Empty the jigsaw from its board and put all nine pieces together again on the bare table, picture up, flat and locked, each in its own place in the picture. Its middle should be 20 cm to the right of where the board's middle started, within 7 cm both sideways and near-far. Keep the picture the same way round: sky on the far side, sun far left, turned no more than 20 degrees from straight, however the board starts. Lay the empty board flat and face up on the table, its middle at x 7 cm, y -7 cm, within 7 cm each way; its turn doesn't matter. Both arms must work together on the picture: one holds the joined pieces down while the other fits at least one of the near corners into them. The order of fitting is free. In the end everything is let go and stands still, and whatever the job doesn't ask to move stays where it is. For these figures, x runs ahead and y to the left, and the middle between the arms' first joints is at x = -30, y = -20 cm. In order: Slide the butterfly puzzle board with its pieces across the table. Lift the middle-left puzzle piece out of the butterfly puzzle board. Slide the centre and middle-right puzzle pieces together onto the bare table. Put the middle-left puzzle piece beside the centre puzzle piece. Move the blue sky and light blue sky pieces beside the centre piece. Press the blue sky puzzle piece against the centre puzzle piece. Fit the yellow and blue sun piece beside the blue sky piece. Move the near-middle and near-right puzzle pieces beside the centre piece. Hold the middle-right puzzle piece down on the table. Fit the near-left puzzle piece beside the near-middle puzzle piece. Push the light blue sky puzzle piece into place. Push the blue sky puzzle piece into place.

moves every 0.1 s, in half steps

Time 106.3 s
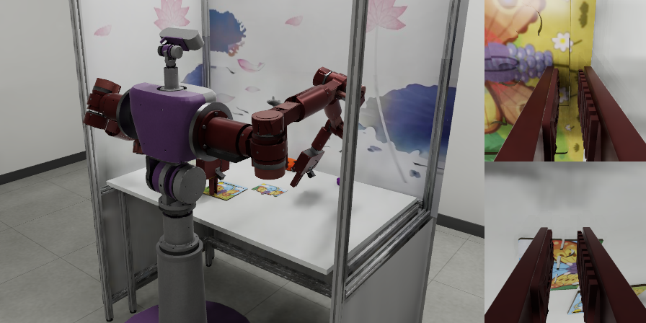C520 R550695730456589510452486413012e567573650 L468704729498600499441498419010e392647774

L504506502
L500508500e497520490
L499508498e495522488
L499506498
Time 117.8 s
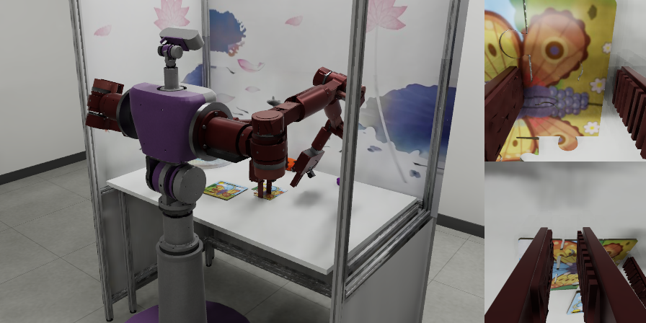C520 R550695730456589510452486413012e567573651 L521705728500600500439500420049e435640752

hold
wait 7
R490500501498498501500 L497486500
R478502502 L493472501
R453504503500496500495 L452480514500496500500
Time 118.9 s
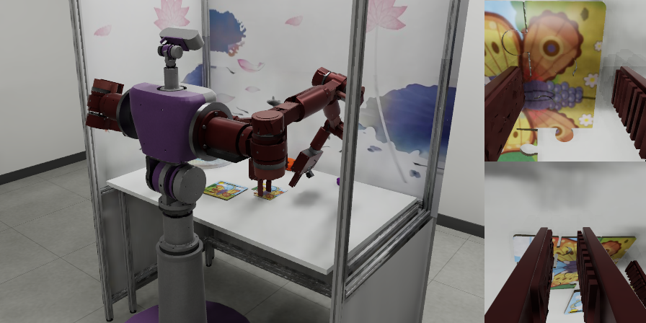C520 R548695730455589509453485413012e566573651 L520703727500600500440500420049e435640753

R430504504500494500495 L411492525500492500500
R431512505 L385496531500492500500
R444518511500496500500 L372498534500492500500
R465520511 L368496535500490500500
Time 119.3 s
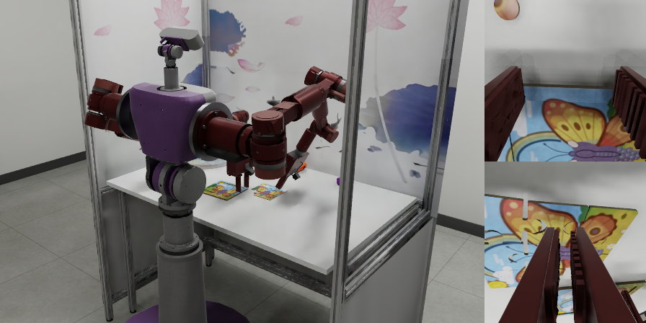C520 R534698731455589506457485411005e561573655 L494701734500600500446500416049e413647765

R482522510 L367498538500490500500
R494512505 L379498533500490500500
R497504500 L391498531500490500500
L443512513
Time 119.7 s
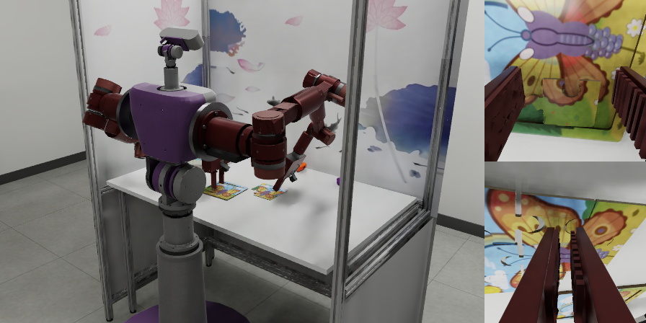C520 R532701732455589506457485411005e560575656 L471700741500600501452501413049e391651772

L489526499e485524489
L502518496e498518488
L499506496
hold
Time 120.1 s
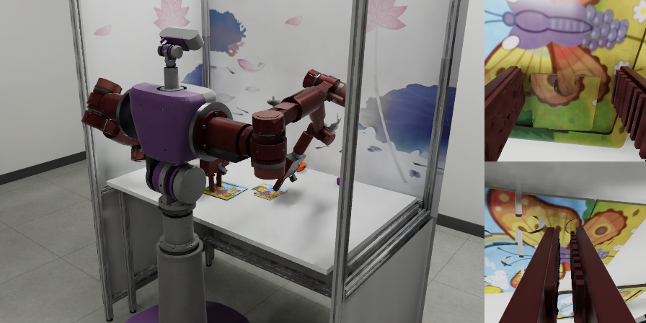C520 R532701732455589506457485411005e560576656 L470703740500600500452500412049e389654770

hold
R500502500
R500506500
R500508500
R497508500
R497508500
R499508498
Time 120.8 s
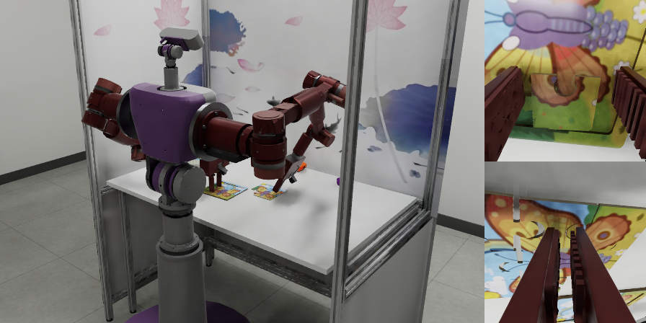C520 R531702732455589506457485411005e559577656 L470703740500600500452500412049e389654770

R499508498
R500508500
R500508500
R499508498
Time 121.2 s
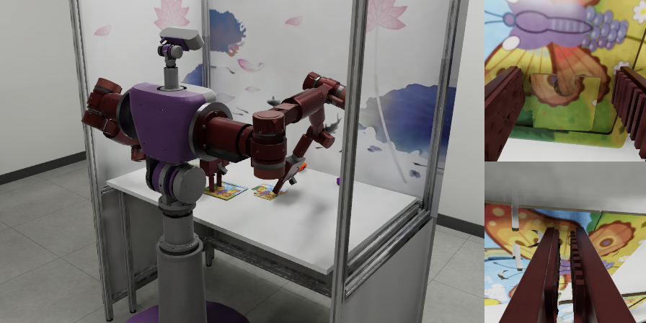C520 R531704732455589506457485411005e560578656 L470703740500600500452500412049e389654770

R499508498
R500510500
R498506501
hold
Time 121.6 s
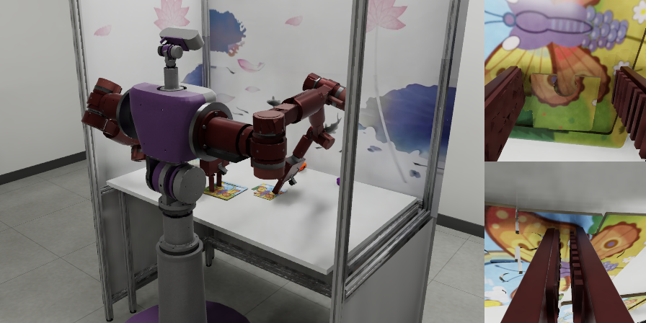C520 R531705732454589507456485411005e560579657 L470703740500600500452500412049e389654770

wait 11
L501502502500502500500
R502500499 L503502500498504501500
L504502499500506500500
L504502499500506500500
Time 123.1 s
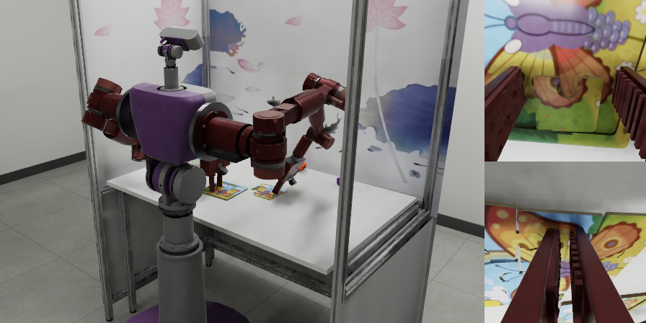C520 R531705732455589507456485411005e560578657 L470704740500600500450500414049e389653770

L503502500500506500500
L504502502500506500500
L501504502
L500506500
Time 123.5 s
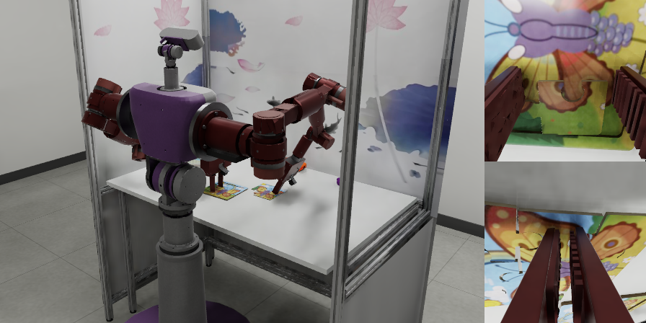C520 R531705732455589507456485411005e560578657 L471704741500600500447500415049e390653771

L499506498e496512493
L497504500e496514493
hold
L500504500
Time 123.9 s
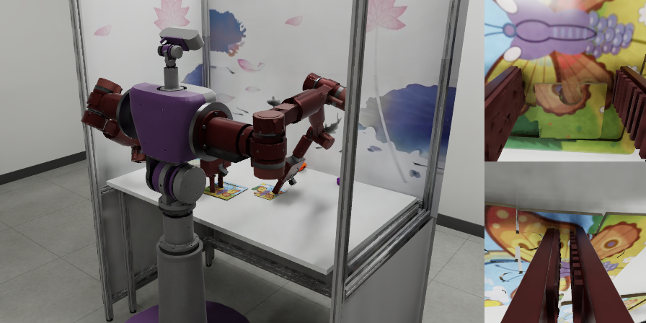C520 R531705732455589507456485411005e560578657 L471705740500600500447500415049e389655770

L501506502
hold
hold
L500504500
L500506500
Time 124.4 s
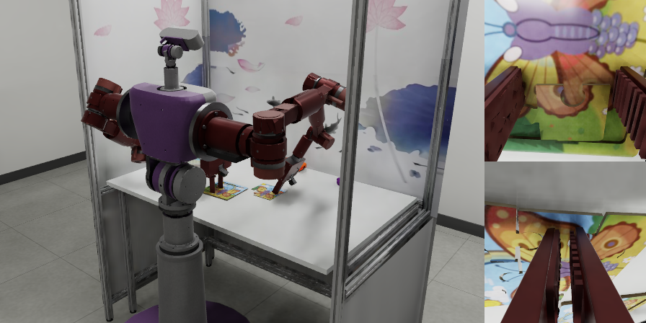C520 R531705732455589507456485411005e560578657 L471705741500600500447500415049e389655769

L500506500
L500504500
L500504500
L500500500
L500500500
L500500500
L500498500
hold
L500500500500500500486
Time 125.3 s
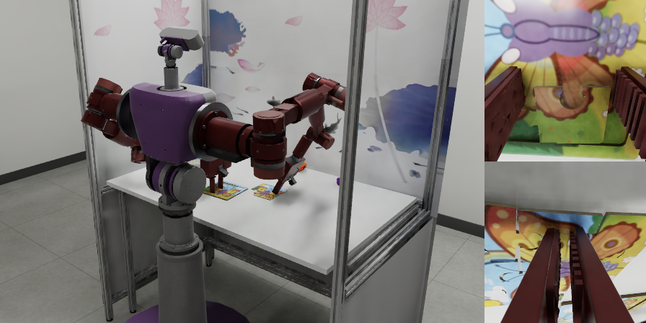C520 R531705732455589507456485411005e560578657 L471706741500600500447500415044e389655769

L500500500500500500486
L500500500500500500495
L500500500500500500495
L500500500500500500495
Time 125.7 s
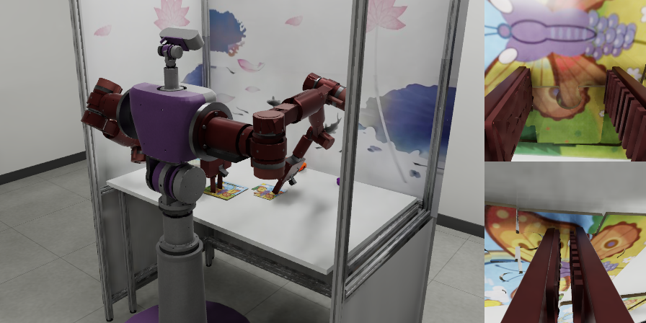C520 R531705732455589507456485411005e560578657 L471706740500600500447500415039e389655769

L500500500500500500506
hold
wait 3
L500488500
L500478500
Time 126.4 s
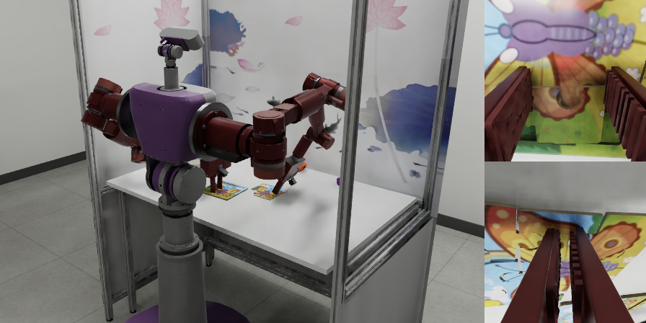C520 R531705732455589507456485411005e560578657 L471705741500600500447500415039e389655769

L530478496
L562482493500504500500
L590488490500506500500
L609492487500506500500
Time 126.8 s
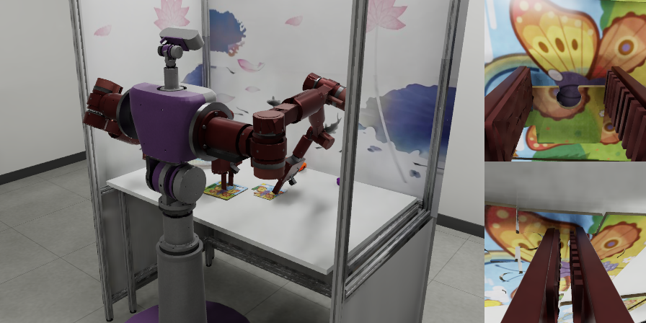C520 R531705732455589507456485411005e560578657 L482702740499600500445500416039e401652768

L616494483500506500500
L615492485502506499500
L594498484500506500500
L574504485
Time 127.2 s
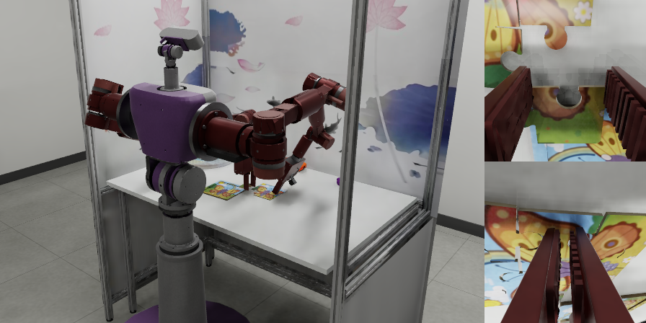C520 R531705732455589507456485411005e560578657 L505701737499600500441500419039e421645761

L545510486
L519518489
L506512495
hold
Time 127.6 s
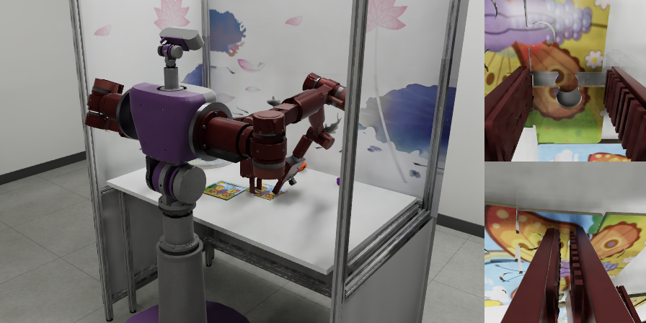C520 R531705732455589507456485411005e560578657 L511704734499600500441499419039e426644758

hold
hold
L504508499500502500500
L507514499500506500500
L503508500
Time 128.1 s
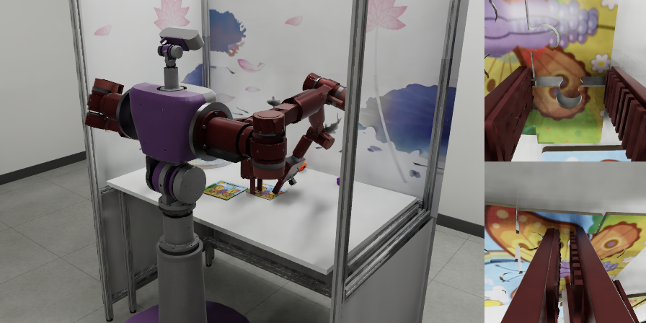C520 R531705732455589507456485411005e560578657 L512705735499600500439500421039e427644758

hold
hold
hold
L503502497500498500500
L503502495
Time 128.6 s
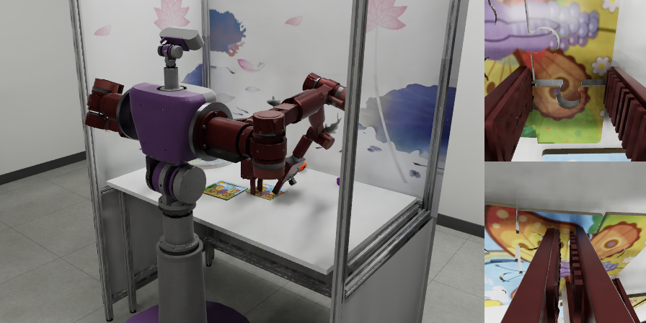C520 R531705732455589507456485411005e560578657 L512705735499600500439500420039e427645757

L502500496
hold
hold
hold
L500500500500500500514
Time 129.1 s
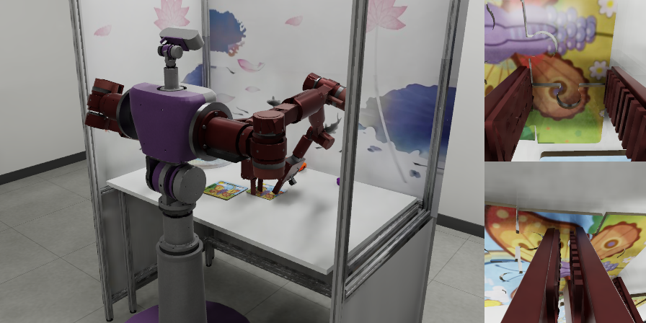C520 R531705732455589507456485411005e560578657 L513705734499600500439500420043e427645757

L500500500500500500510
R500502500
hold
hold
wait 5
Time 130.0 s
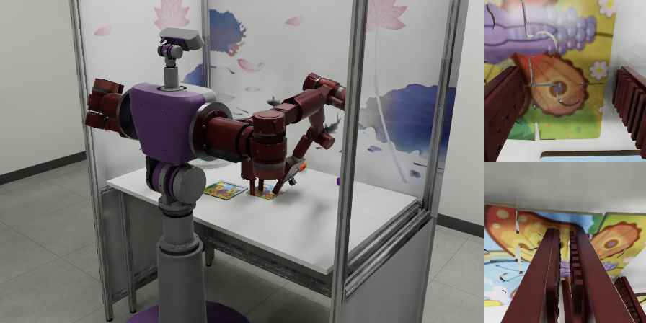C520 R531705732454589507457485411005e560579657 L513705734499600500439500420049e427645757

L497494503500500500491
L494488505500500500491
L491492511500500500480
L490498513500500497482
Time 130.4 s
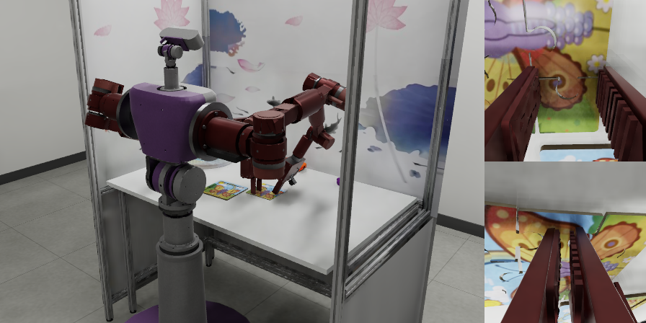C520 R531705732454589507457485411005e560579657 L512704735500600500439500421028e426644758

L489500515500500500480
L490500513500500500484
L495500507500500500494
hold
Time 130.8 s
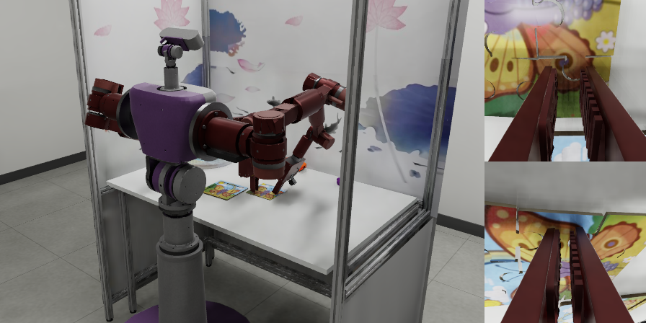C520 R531705732454589507457485411005e560579657 L510704737500600500439500420012e424645759

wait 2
L502502499
L502504499
L502504499
hold
L501504502
L500504503
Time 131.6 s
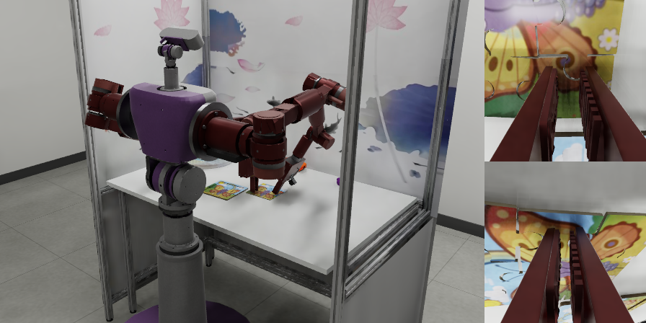C520 R531705732454589507456485411005e560579657 L510705737499600500439500420011e424645759

L498504501
L500504500
L500504500
L500504500
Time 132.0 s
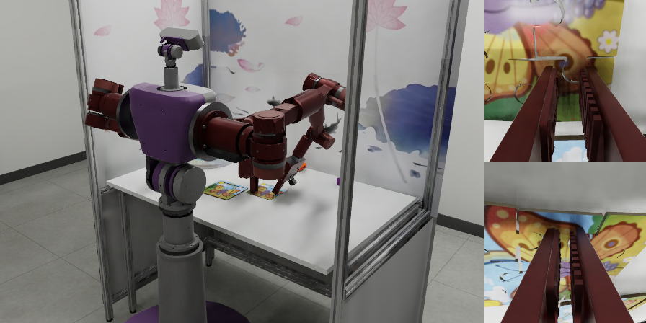C520 R531705732454589507456485411005e560579657 L510705737500600500439500421011e424645759

L500506500
L500506500
L500504500
L500504500
L500500500
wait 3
R502486499 L500484500
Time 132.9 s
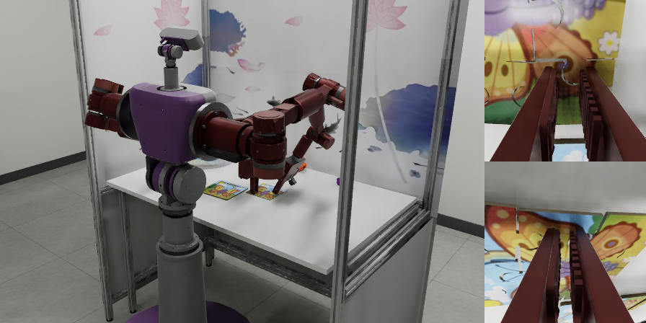C520 R531704732455589507457485411005e560578656 L510706737499600500439500421011e425645759

R502472499 L502470499
R533456496 L519454495500500500521
R566442494 L536440490500500500521
R579438494 L544436487500500500527
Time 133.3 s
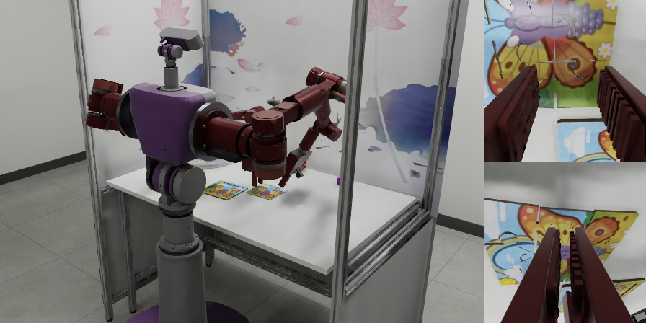C520 R540695731455589507457485411005e562573653 L515696737499600500440500420040e429639758

R581440494 L542438485500500500521
R559458495 L542438485502500499526
R534474497 L542440488502500499522
R514488498 L534452490500500500516
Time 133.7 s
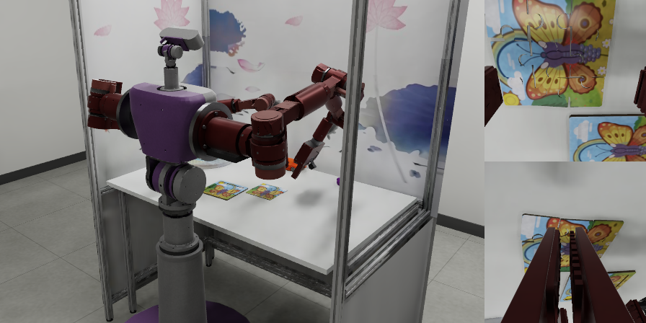C520 R550687730455589507457485411005e566570650 L522684734499600501440500420074e438631755

R504498499 L525464492500500500511
L513482497
Le501490504
Le500492506
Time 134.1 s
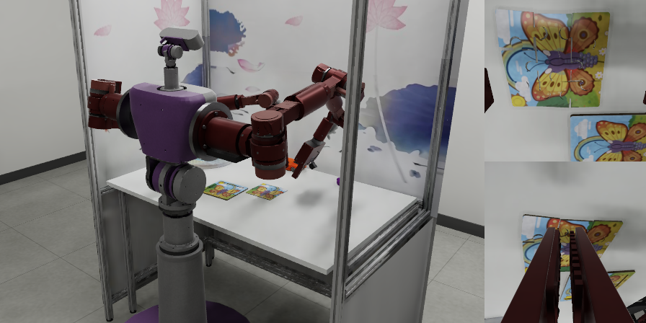C520 R551686730455589507457485411005e566570650 L526680733499600500439500421085e441627753

hold
hold
hold
R491508508
R483516514
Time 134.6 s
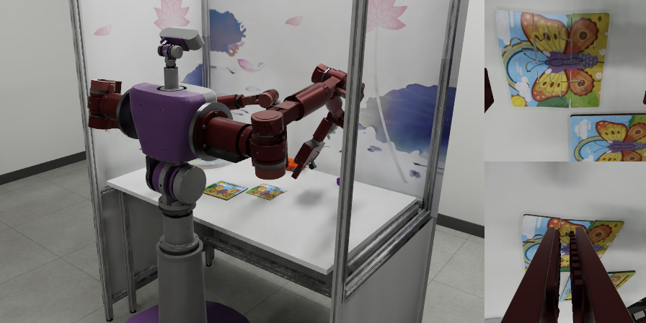C520 R550687731455589507457485411005e565571651 L526680732499600500439500421085e441626753

R463532528
R446548538
R444554539
R449552535
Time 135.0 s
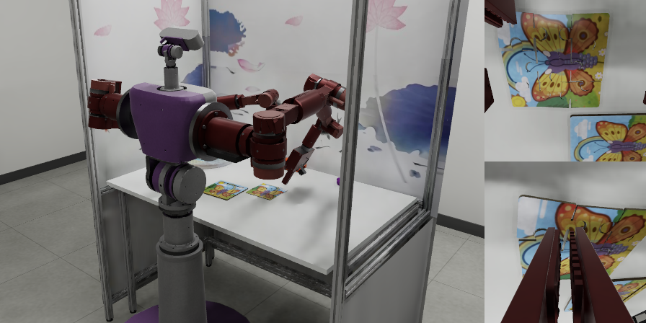C520 R540697738455589507457485411005e560580657 L526680732499600500439500421085e441626753

R467542523
R483532511
R493518504
R497506500
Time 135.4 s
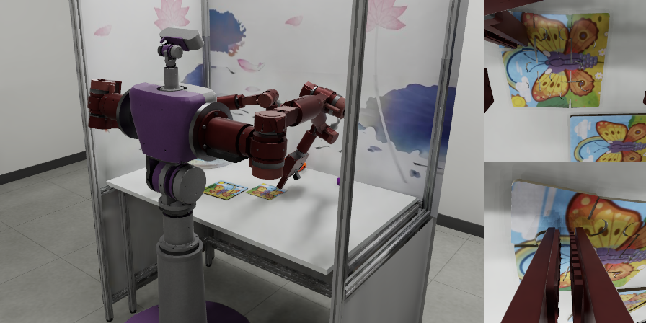C520 R536702741455589507457485411005e558586659 L526680732499600500439500421085e441626753

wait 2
R498502501
R498506501
R498508501
R498508501
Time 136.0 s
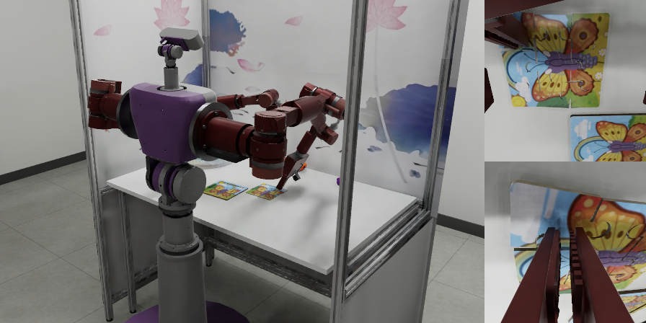C520 R536704741455589507457485411005e557587660 L526680732499600500439500421085e441626753

R498508501
R500506503
R500506503
R500504500
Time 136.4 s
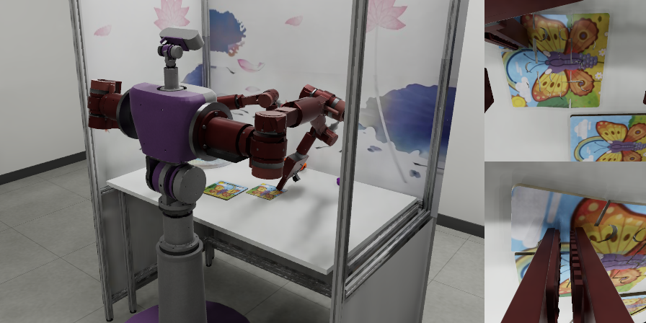C520 R536705742455589507457485411005e557589660 L526680732499600500439500421085e441626753

R500504500
hold
hold
hold
R499500498
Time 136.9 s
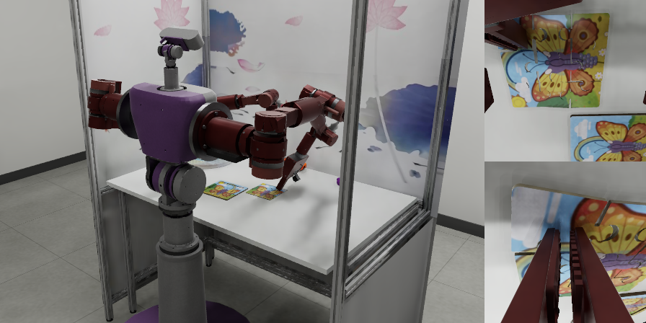C520 R536705742454589507457485411005e557589660 L526680732499600500439500421085e441626753

R496500498
hold
R497502500
R497502500e510500497
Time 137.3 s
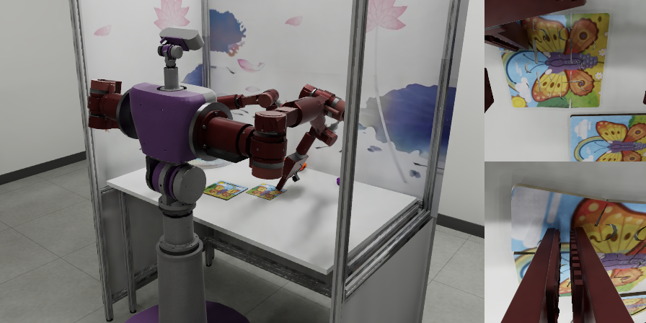C520 R535705742455589507457485411005e557588660 L526680732499600500439500421085e441626753

R496500498e512500495
R494502500
R497502500
hold
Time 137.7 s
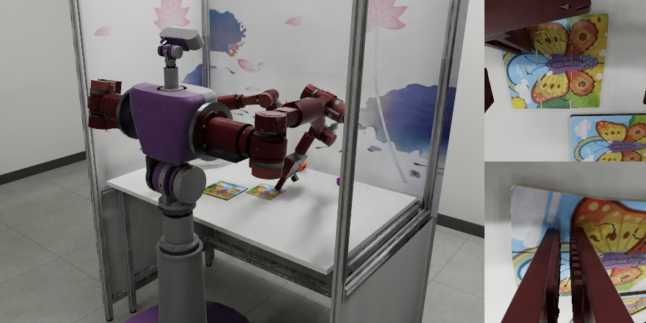C520 R534705742455589507457485411005e558589660 L526680732499600500439500421085e441626753

hold
hold
hold
R500500500
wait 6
R497494503 L497490500
R494484505 L496478501
R480488520 L494458500
R467498535 L492444499
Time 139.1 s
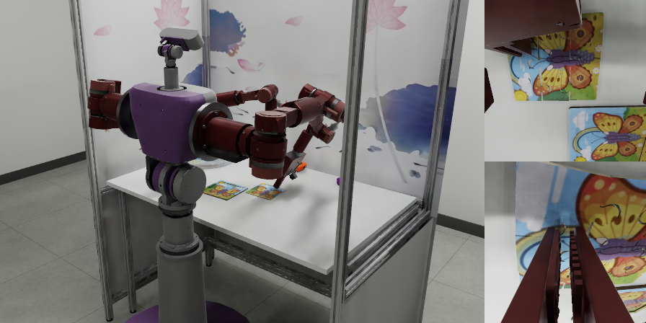C520 R532703745455589507457485411005e556589661 L525673733499600500440500420085e441623754

R471504527 L493454501
R482508515 L496470501e497470513
R494504508 L497486500e498478510
L501496502
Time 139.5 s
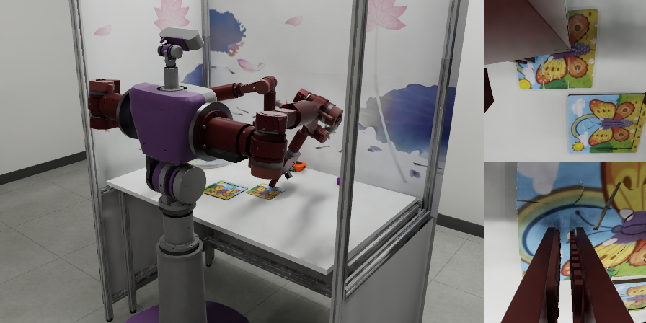C520 R528704748455589507457485411005e553593663 L524667733499600501440500420085e441619756

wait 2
R500502500
R500506500
R500508500
R500508500
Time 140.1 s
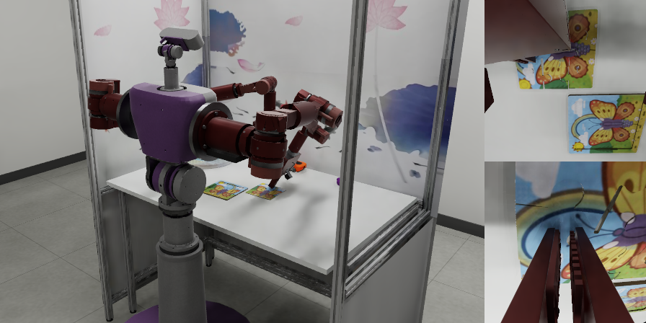C520 R528705748454589507457485411005e553594663 L524667733499600501440500420085e441619756

R498504501
R500502500
hold
R500504500
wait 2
R499500498
hold
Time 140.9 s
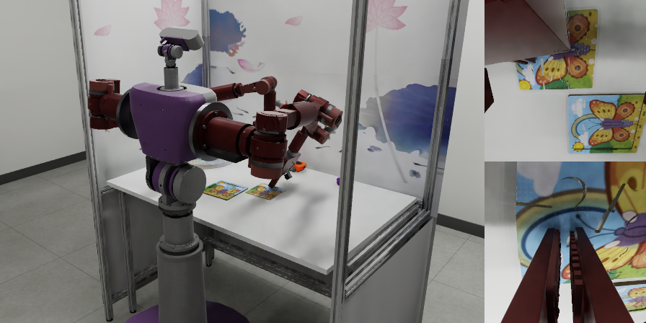C520 R528705748454589507457485411005e553594663 L524667733499600501440500420085e441619756

R500500497
R499502496e512498495
R497502497e512500495
hold
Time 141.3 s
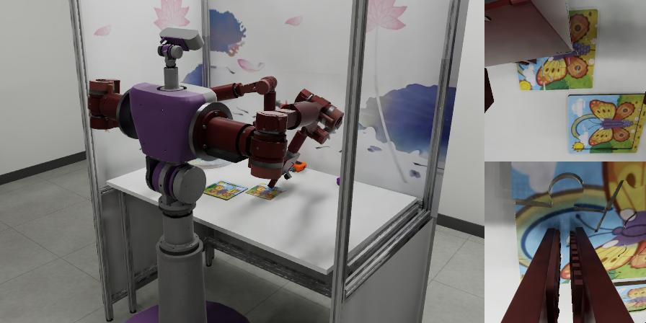C520 R528705748455589508457486411005e554593662 L524667733499600501440500420085e441619756

hold
hold
hold
hold
R500500500
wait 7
R502490499
R502478499
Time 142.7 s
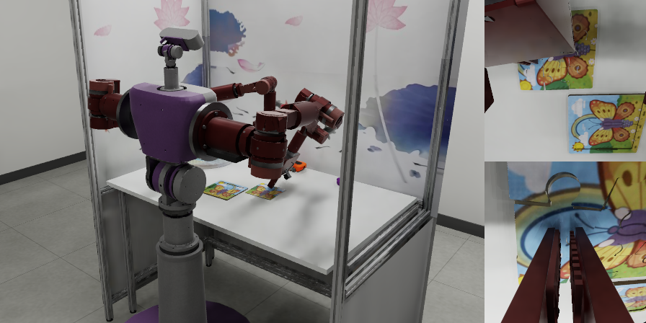C520 R527704747455589507457485411005e555592661 L524667733499600501440500420085e441619756

R524468482
R549462465
R574456451
R587452442
